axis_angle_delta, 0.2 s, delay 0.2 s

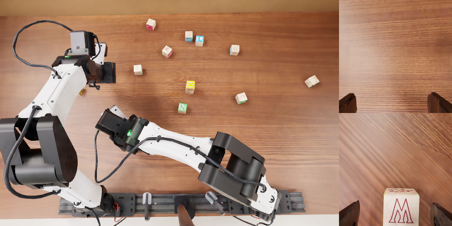R 238 185 37, 29 29 -91, 71 -70 1, 61. L 433 264 86, 41 -1 -91, -1 -100 0, 64. Camera 64 30 787, 30 1 -95, -1 -100 -1

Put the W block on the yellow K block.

right position: 0.5 0.1 -1.6; rotation: -0.44 0.43 -0.79 0.5; gripper: 6.2
left gripper: 6.4
